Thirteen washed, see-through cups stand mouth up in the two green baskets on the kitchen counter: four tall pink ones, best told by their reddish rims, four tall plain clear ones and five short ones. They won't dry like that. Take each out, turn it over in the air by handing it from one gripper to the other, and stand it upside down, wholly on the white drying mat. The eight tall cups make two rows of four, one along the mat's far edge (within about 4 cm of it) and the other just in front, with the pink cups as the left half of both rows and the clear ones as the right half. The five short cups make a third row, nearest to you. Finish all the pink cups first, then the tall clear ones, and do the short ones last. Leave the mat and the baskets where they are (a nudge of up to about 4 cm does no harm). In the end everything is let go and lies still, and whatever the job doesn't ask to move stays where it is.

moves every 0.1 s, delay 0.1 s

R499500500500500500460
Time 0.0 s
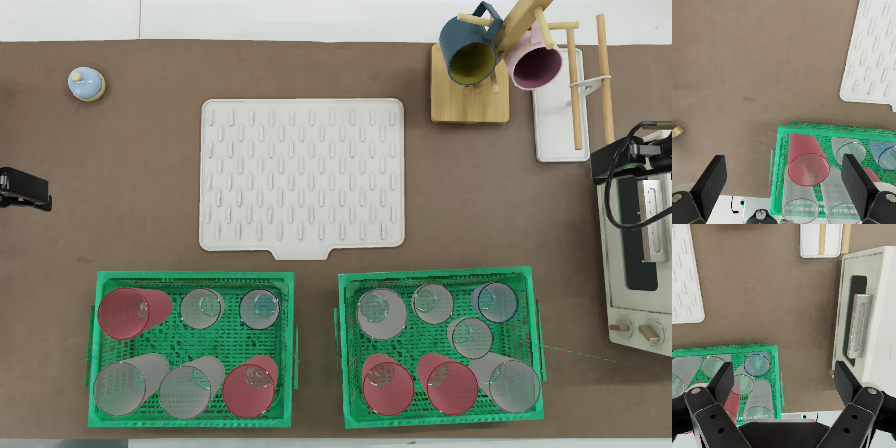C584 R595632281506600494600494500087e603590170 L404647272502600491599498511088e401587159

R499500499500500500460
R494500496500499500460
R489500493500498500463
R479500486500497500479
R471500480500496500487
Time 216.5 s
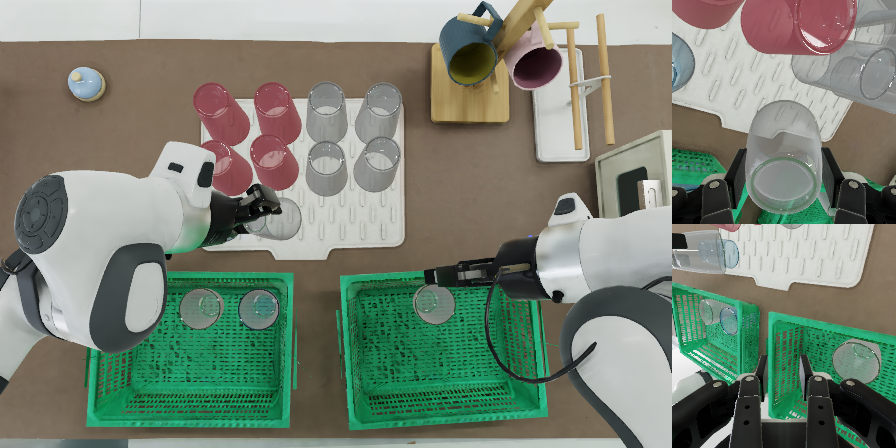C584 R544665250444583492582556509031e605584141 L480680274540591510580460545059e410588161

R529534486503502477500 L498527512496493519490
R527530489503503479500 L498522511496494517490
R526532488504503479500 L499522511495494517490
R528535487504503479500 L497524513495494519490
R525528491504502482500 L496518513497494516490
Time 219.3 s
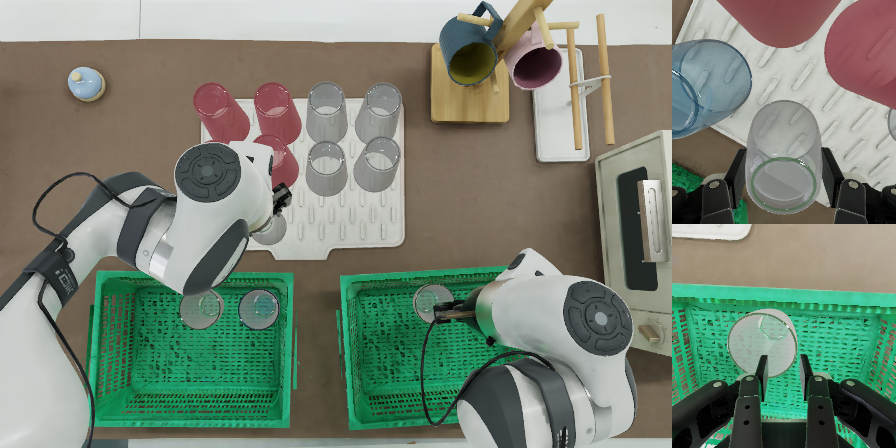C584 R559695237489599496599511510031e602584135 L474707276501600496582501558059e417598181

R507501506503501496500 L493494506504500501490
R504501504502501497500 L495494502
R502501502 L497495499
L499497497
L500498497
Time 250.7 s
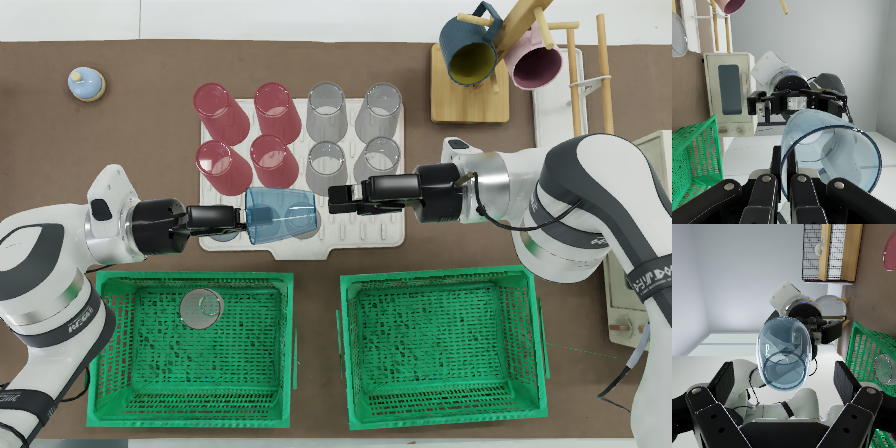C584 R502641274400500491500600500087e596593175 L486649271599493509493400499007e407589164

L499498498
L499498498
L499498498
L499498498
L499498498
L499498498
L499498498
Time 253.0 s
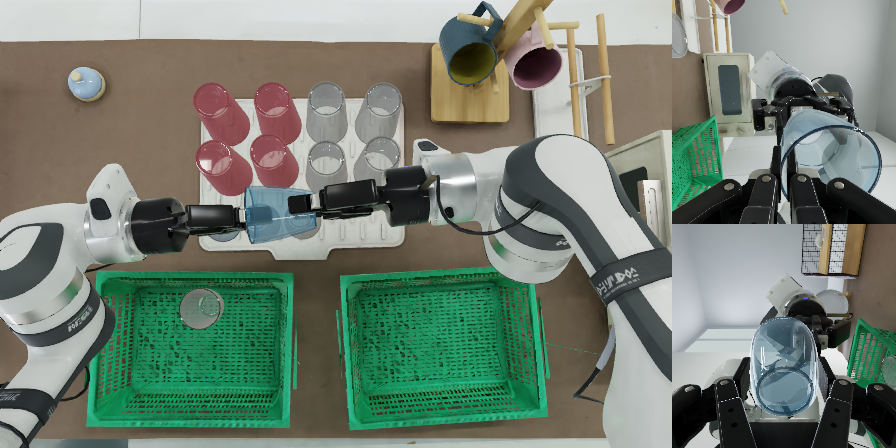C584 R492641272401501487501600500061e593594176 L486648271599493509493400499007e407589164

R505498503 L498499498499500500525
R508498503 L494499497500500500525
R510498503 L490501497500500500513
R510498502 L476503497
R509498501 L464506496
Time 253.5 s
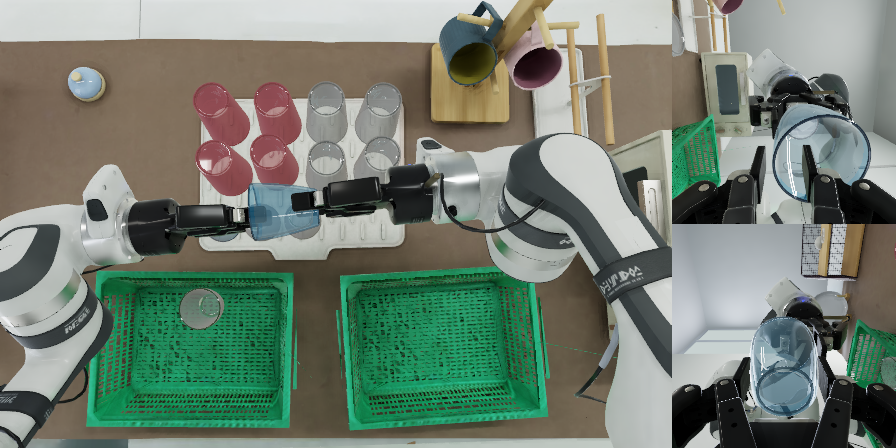C584 R493641273401501488501600500061e593594176 L485647271599492510492400500032e406588163

R507498499501499498490 L455508494
R506499497503498494490 L451508493500502503500
R507500497505495487490 L456508491500502508500
R509501497508494480490 L463508490500502512500
R512502499509494476490 L474506487499501518500
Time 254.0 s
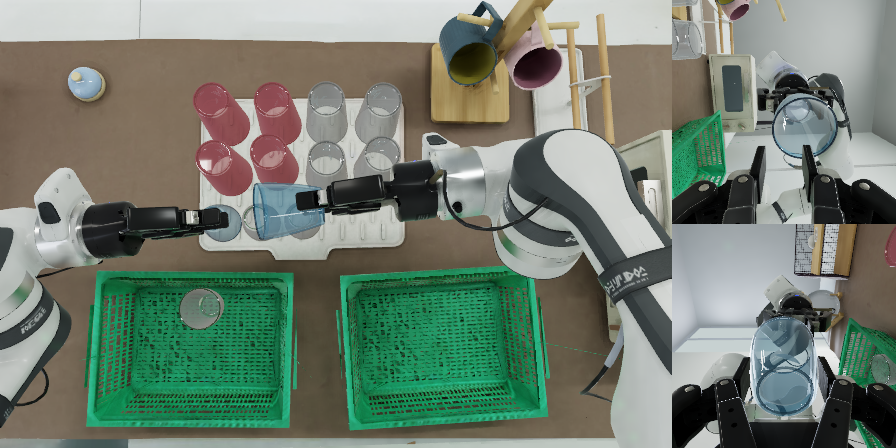C584 R495642273401508486507600502061e594593176 L469649270599494510494400500032e402588162

R514502500510494474490 L482505487499500523500
R516505499511494474490 L489503485499500526500
R517509499511494474490 L493501483499500528500
R518514499511494474490 L496502481499500529500
R519517500511494474490 L496504481499499530500
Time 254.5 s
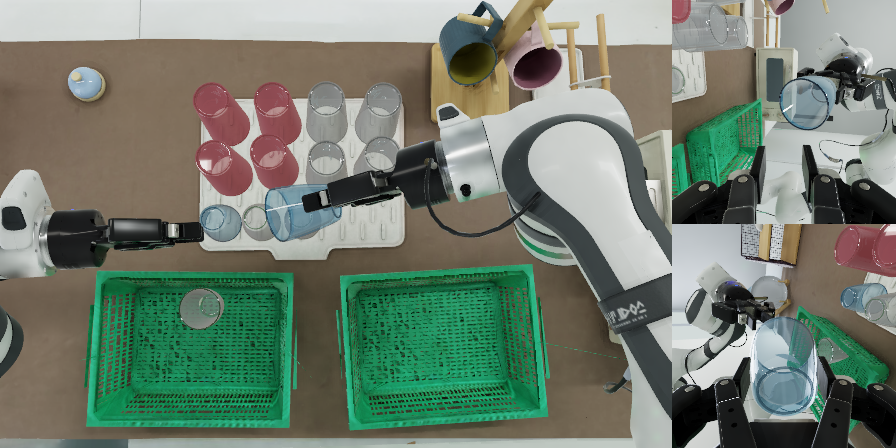C584 R500645274411541480538591516061e593593176 L463650265597522508522403504032e394586151

R519522500511494474490 L496505482499499530500
R519525501511494474490 L494506483500499530500
R519529501511494474490 L493507484500499529500
R518533502511493474490 L492509485500499530500
R518537503511493474490 L491512486500499530500
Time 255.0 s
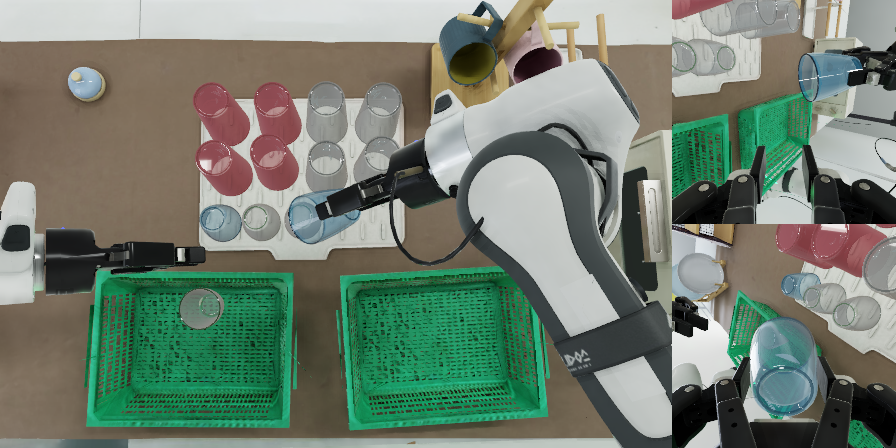C584 R506655274432570480564570531061e592593175 L463650257583556505556417506032e388585138

R518540504510493475490 L491514488500498530500
R518543505510493475490 L491518489500498530500
R519545506510493475490 L492521490500499530500
R518545506511493474490 L492526491500499530500
R517545505511493474490 L492530492500499530500
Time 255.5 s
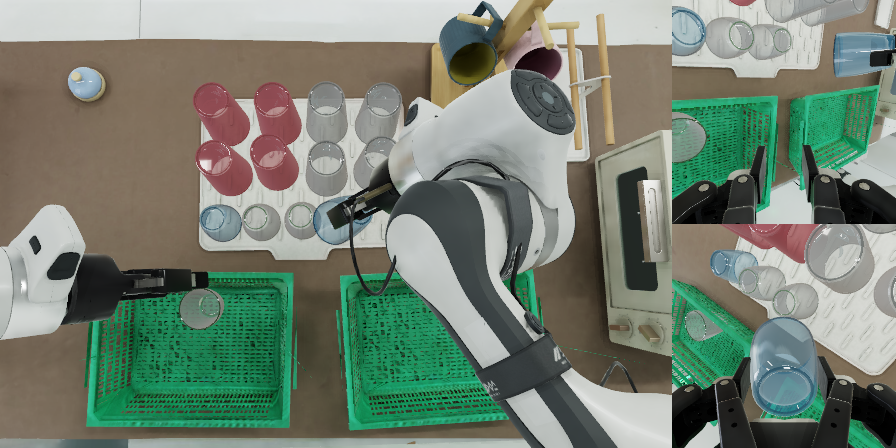C584 R513670275460591486579542545061e588594176 L461656249557582503582443508032e390585132

R515544503510493475490 L491536492500499529500
R514544502510493476490 L491541491499500529500
R513543501509494479490 L491547491498500527500
R512542500508494482490 L491551492498500527500
R511538499506496487490 L492553494498500525500
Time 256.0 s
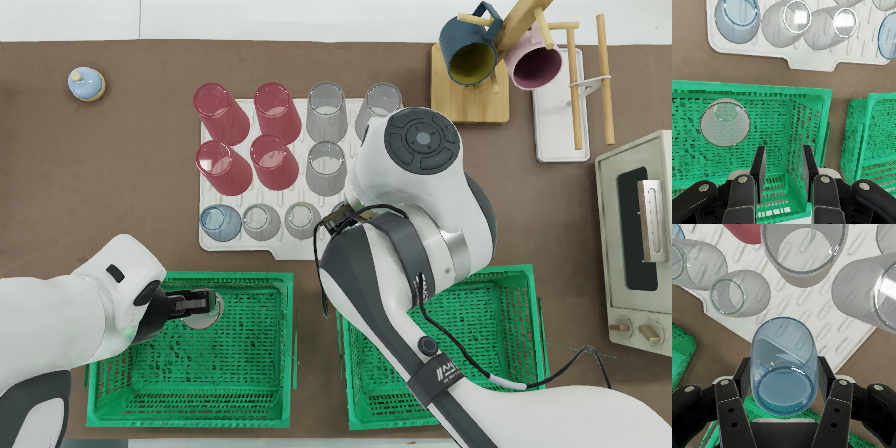C584 R516687276491599495583510555060e582597178 L459667242526596503596474510032e394585131

R511535499504497492490 L493553496498501523500
R510530499503498495490 L494550498498501519500
R511525499502498497490 L494546501499501516500
R510517498502498498490 L495534506500500512500
R507514498502498498490 L496530508501500510500
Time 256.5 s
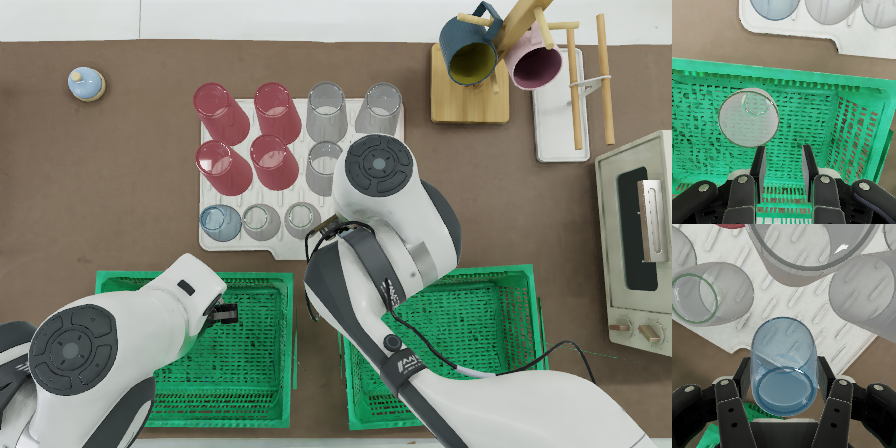C584 R516699277499600498583502556060e578600181 L458684236503600499599497510032e399584136

R505511499502498498490 L497526508501501508500
R504510499502498498490 L498524508501501507500
R501510500 L498522509501501506500
R499509500 L498520510502501505500
R498508501 L498518510502501505500
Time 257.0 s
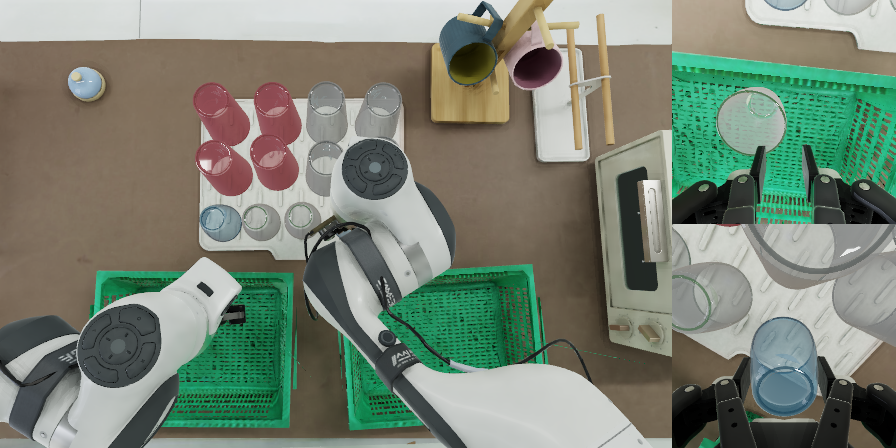C584 R515703277499600498582502557060e578601181 L457690235496600498599504510032e401584138

R499505502 L499516510502501504500
R498504503 L499514510501501504500
R497502505 L499513511501501504500
R496502505 L499513511501501503500
R496502505 L499512511502501503500
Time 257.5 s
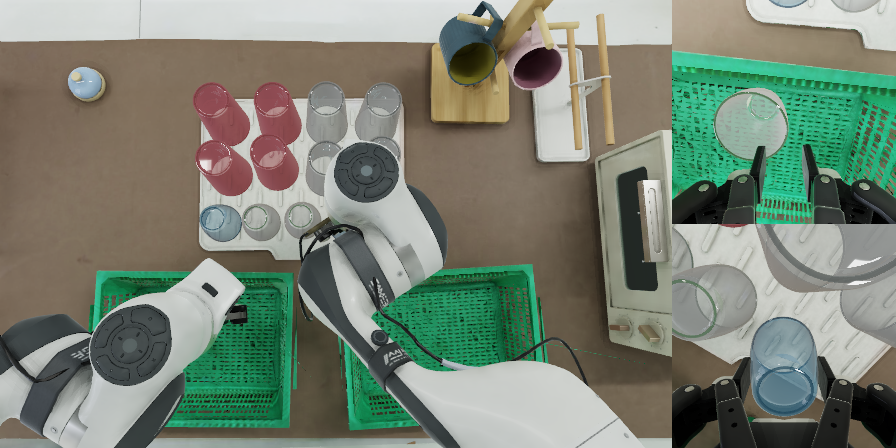C584 R513704276499600498582502557060e576602182 L457693235495600498599505510032e402584139

R498502505 L500511511502501503500
R500501504 L500510510502501503500
R502500504 L500510510502501503500
R503500503 L499509511501501503500
R503499502 L499509511501501503500
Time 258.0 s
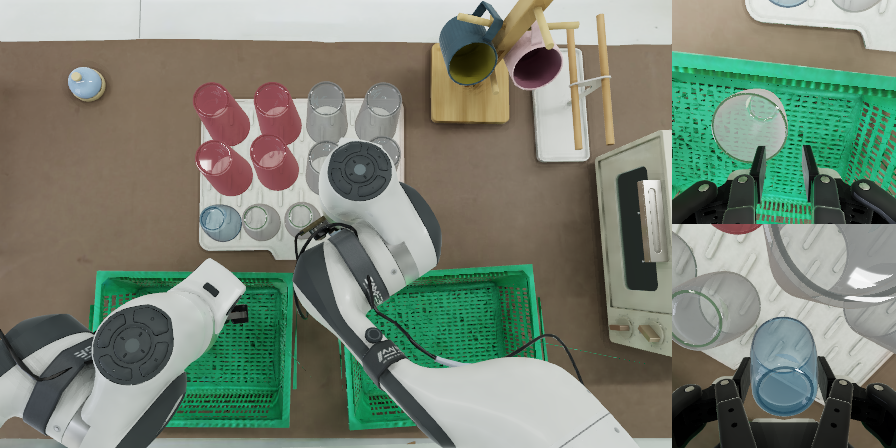C584 R512705277499600499582502557060e575603183 L457694235495600498599505510032e402584140

R503500502 L499509511501501503500
R503500502 L499509511501501503500
R503500502 L500509510501502503500
R503500502 L500509510501502503500
R503500502 L501508509501501503500
R502500501 L501506509
L501504509
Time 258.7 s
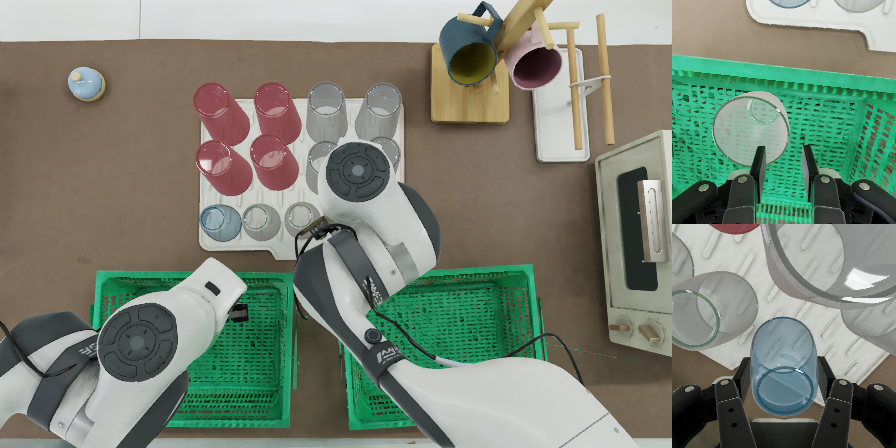C584 R512705278500600499582500557060e575603183 L457695235494600498599506510032e403584141

L501504509
L501503509
L502503508
L502502507
L502502507
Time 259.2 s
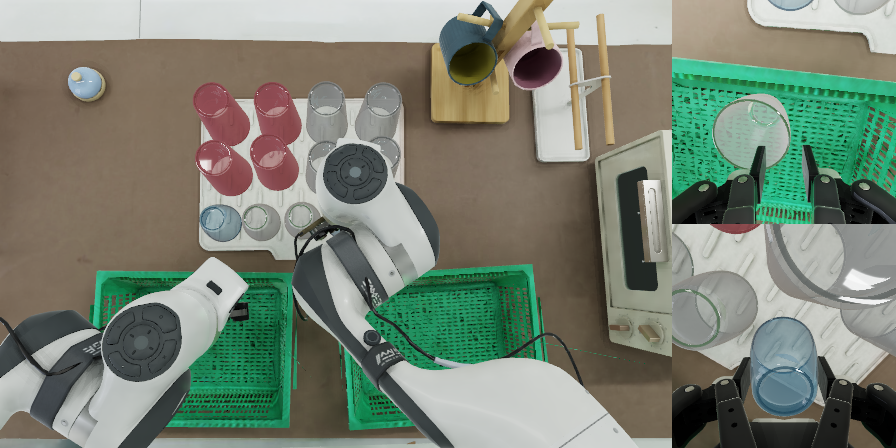C584 R512705278501600500582500558060e575603183 L456695236493600499599507510032e403584141

L501502507
L501502507
L501502507
L502502507
L502502507
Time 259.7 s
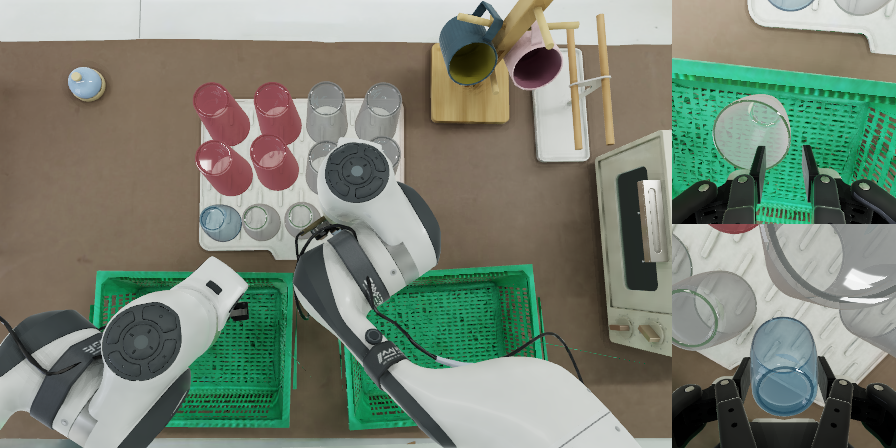C584 R513705278501600500582500558060e576603183 L456695236493600499599507510032e403584141

L502502506
L502502505
L501501504
L501501503
L501501502
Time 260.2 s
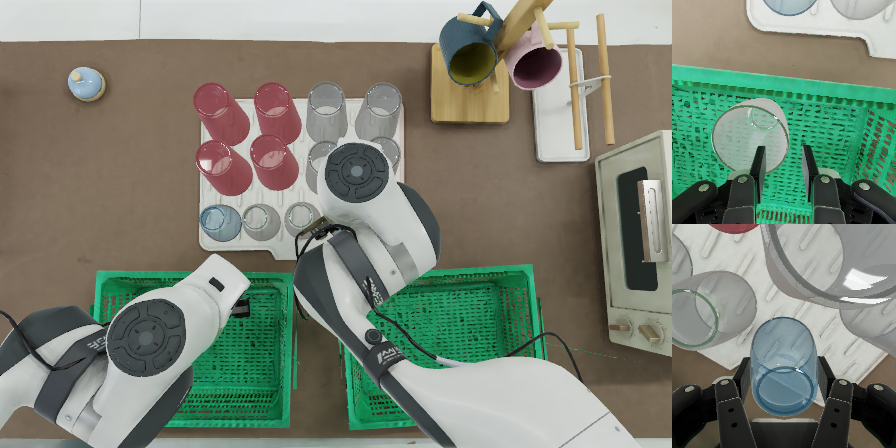C584 R513705278501600500582500558060e576603183 L457696237492600499599508510032e404584142

hold
hold
hold
R496500502 L499510501
R492501504 L498520501
R492504504 L497529500
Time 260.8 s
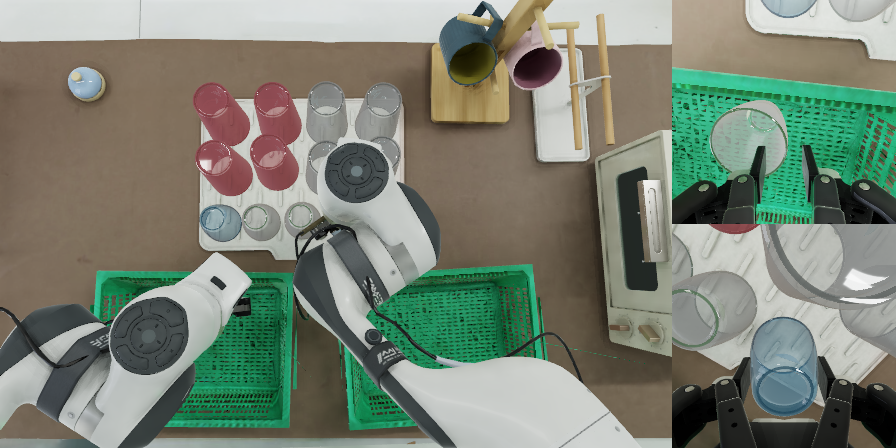C584 R512705278500600500582500558060e576603183 L457697238492600499599508510032e404585143

R494507503 L496534498
R496510502 L496530496
R498512502 L497522496
R498510502 L497511496500500500468
R498508502 L497503496501500500468
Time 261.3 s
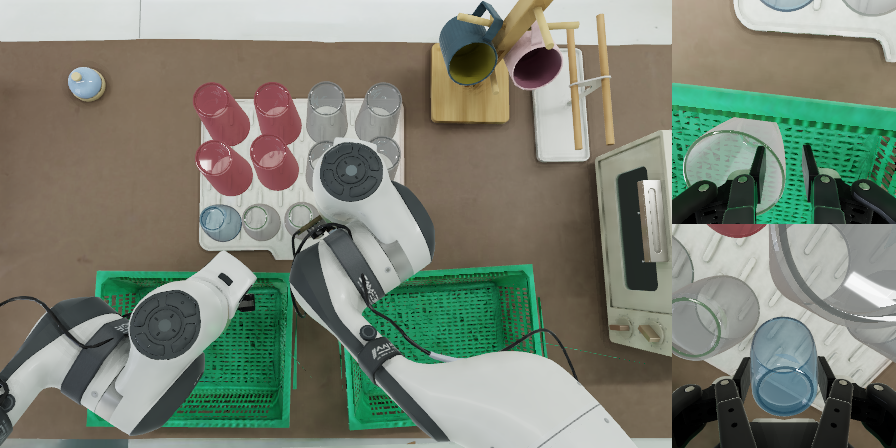C584 R511707278500600500581500558060e575604184 L457707238492600499599508509031e407585148

R498504501500501500514 L497499496501500500469
R498502501500501500512 L497498496501500499486
R498502501500501500512 L497498496500500499495
R498501501500500500507 L497497496500500499495
R499497501 L497490495500500499495
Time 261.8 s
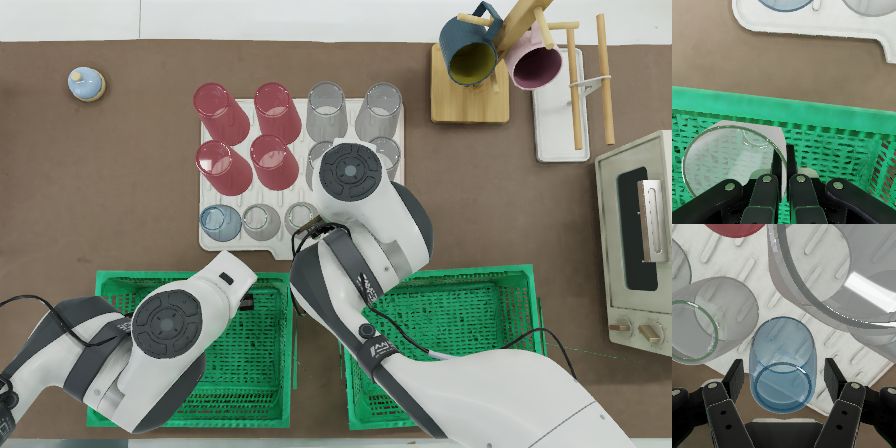C584 R511708278500600500582500558073e574604185 L457707238492600499599508509006e407585148

R499493501 L497483495
R499481500 L497462495
R500471499 L497442494
R501462497498501501500 L497425493500500498495
R502456494497501503500 L497417491500501496495
